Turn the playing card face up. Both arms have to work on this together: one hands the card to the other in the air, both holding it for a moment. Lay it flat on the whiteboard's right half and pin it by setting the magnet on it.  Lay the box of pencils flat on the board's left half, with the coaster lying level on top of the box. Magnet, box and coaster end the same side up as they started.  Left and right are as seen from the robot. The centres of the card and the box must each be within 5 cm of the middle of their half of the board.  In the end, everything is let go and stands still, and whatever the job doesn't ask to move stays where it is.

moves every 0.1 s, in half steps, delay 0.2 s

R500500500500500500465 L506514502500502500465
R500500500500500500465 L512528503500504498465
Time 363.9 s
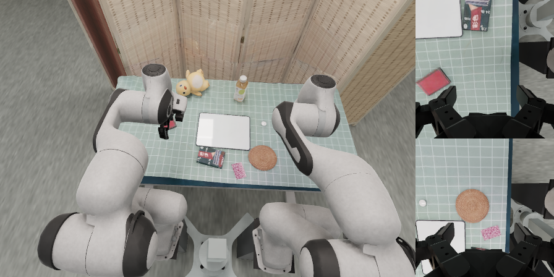C560 R589711369501600499493499400085e577628252 L465714381500600500488500401085e453628264

R500500500500500500469 L522552507500504498469
R500500500500500500478 L528564509500504498478
R500500500500500500488 L528564509500504498487
L528562509
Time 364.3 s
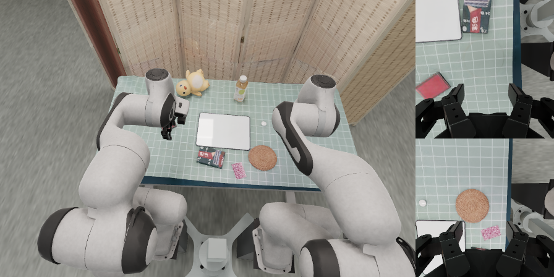C560 R589711369501600499493499400057e577628252 L468721382501600500486500401059e453627267

L527562511500504498500
L531566511
L520542507
L518540507500502498500
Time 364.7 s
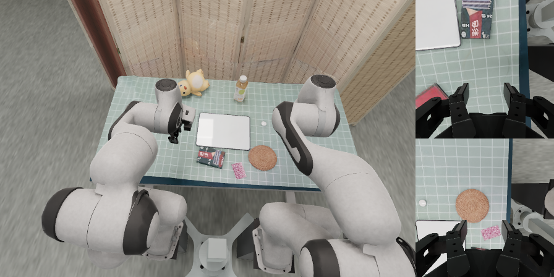C560 R589711369501600499493499400050e577628252 L474734383502600499483499401050e453624275

L522548507500504496500
L530572509
L520548507
L518538507502502498500
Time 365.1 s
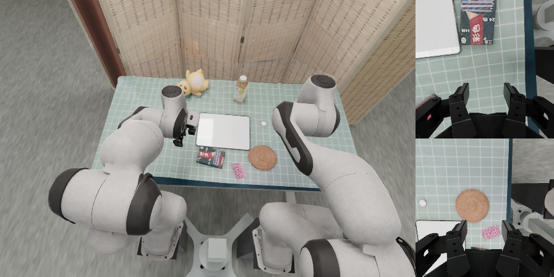C560 R589711369501600499493499400050e577628252 L478744384503600499481499402050e455621285

L522546507502504498500
L530572509500506498500
L520550507
L518536509
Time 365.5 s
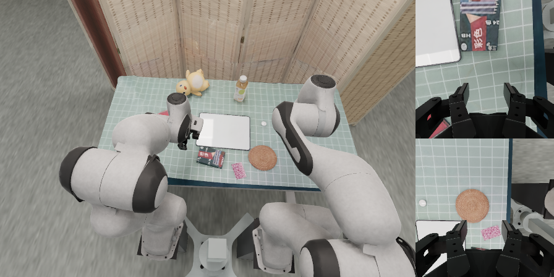C560 R589711369501600499493499400050e577628252 L482755385504600499479500402050e457620296

L518536507500502498500
L524552505
L520546509500502498500
L512520507
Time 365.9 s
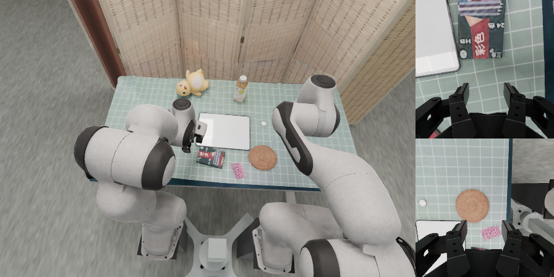C560 R589711369501600499493499400050e577628252 L486764387505600499477500403050e460620307

L510516504500502498500
L510520502
L510522504500502498500
L508518504
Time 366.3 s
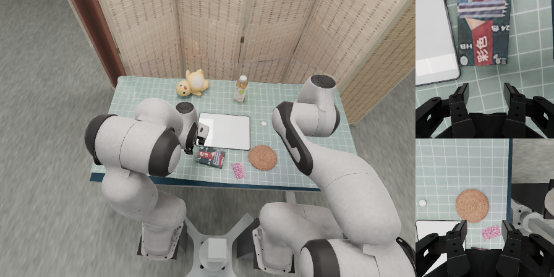C560 R589711369501600499493499400050e577628252 L489770387505600499476500403050e463621315

L508512504
L508514504500502498500
L508514504
L506510502
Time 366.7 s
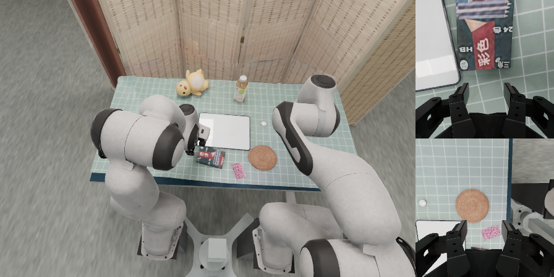C560 R589711369501600499493499400050e577628252 L490773388506600499475500403050e464622320

L504506502
L504502502
hold
hold
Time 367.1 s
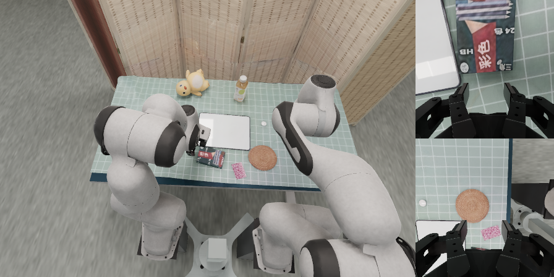C560 R589711369501600499493499400050e577628252 L491775388507600499474500403050e465623322

hold
R502504502500502498500e498498504
R508516508498506492500e491492516
R519532515495510482500e482484537
R525550525493512474500e475478559
R527564529493514470500e471476575
R525576531495514468500e474476587
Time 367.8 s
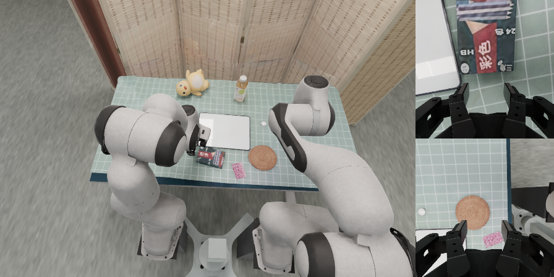C560 R591716371510599496488497401050e575626257 L491775388507600499474500403050e465623322

R519590533495512468500e478478599
R507602532497508472500e487484611
R491614530499504478500e497488618
R471620525501502486500e509496618
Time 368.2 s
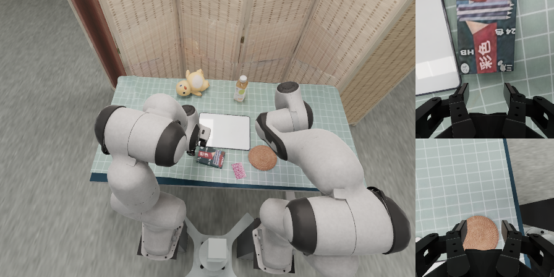C560 R595733377530595490478497403050e571622275 L491775388507600499474500403050e465623322

R447624516504500494500e523504615
R420620510506498506500e537510608
R398608503507498516500e546516598
R382592493509498524500e552520586
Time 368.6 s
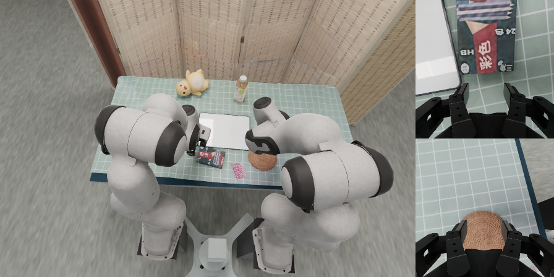C560 R587758381537592490477499403050e574621298 L491775388507600499474500403050e465623322

R367568490509500528500e559522573
R351546491512502536500e573524563
R335534485510504544500e581530562
R365508486508506538500e566526543
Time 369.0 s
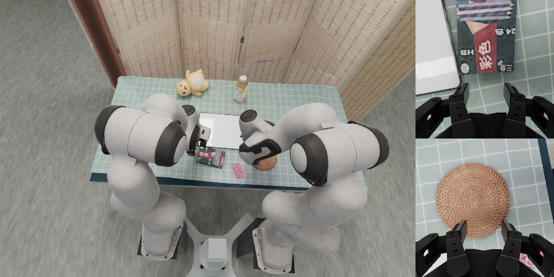C560 R564774379522597496477501403050e583624314 L491775388507600499474500403050e465623322

R412490496507506526500e543516520
R428486495505504522500e533512513
R458490494503502512500e522508509
R488496499e512504501
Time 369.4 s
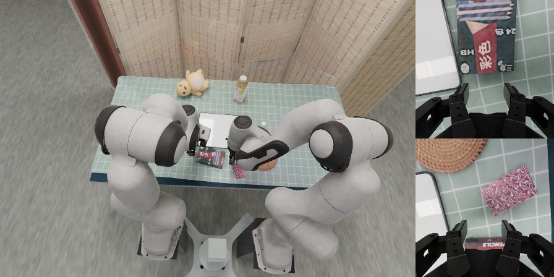C560 R537776377497600501474500404050e595629323 L491775388507600499474500403050e465623322

hold
hold
hold
hold
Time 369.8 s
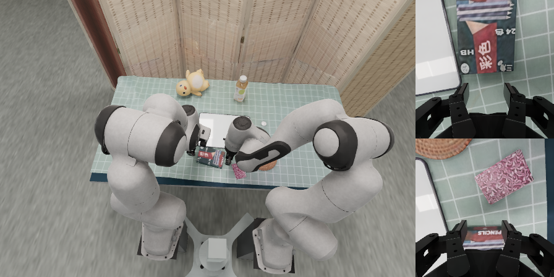C560 R534775377493600502473500404050e597630324 L491775388507600499474500403050e465623323

R500506500 L500508500
R500512500 L500514502500502500500
R498522500 L500524502
R496528502 L500526502
R498528502 L500524500
R498524502 L500522500
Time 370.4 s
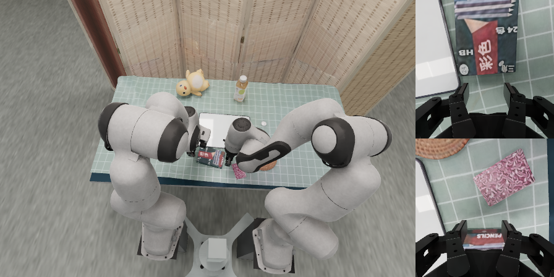C560 R534778376494600501473500404050e597632327 L491778388507600498473500404050e466625326

R500518502 L500516502
R498514502 L500514502
R498508502 L500508502
R496506504
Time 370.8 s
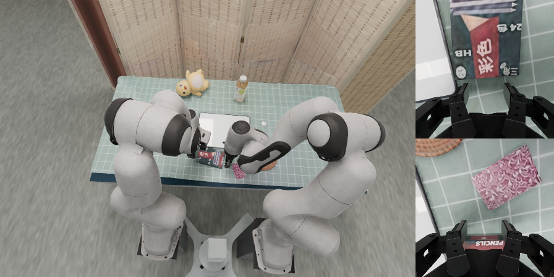C560 R534783376494600501473500404050e597634331 L491783388507600499473500404050e468626331

R494502502 L504500498
R490500504 L508500498
R488500505 L510500496
R486500505 L510500498
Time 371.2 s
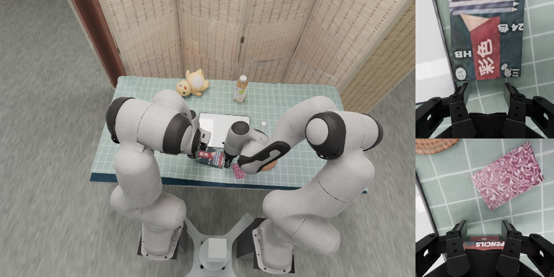C560 R533784377494600502473500404050e596635333 L492783388507600499473500404050e468627332

R490502502 L508500498
R492500504 L508500496
R492500504 L506500496
R492498504 L506500496
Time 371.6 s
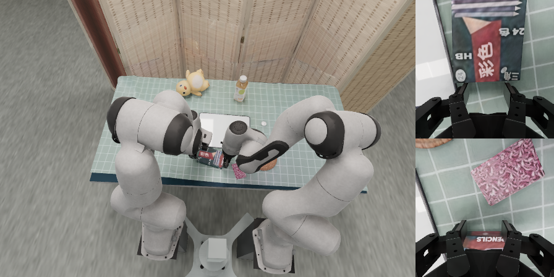C560 R532784377494600501473500404050e596636333 L493783388507600499474501404050e469627332

R492490504 L506492496
R492482504 L506484496
R492464504 L506466496
R492452502 L506454494
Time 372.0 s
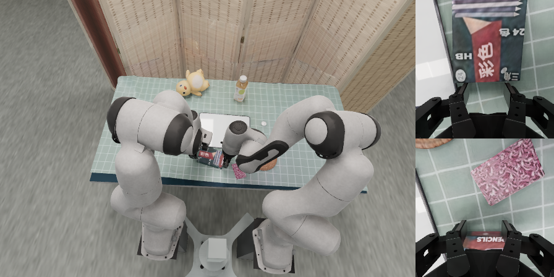C560 R532783377494600501473500404050e596635333 L493783388507600499474501404050e469627331

R492464500 L504466492
R492482500 L504484492
R490494500 L504500492
R492494504 L506500496
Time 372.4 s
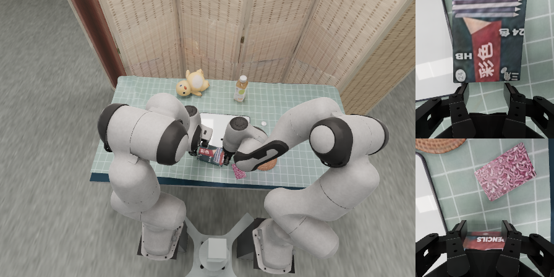C560 R532777377495600502473500404050e596631327 L493776389507600499474501404050e466624324

R492496504 L506500496
R492496502 L506500496
R492496502 L506500496
R492496504 L506500496
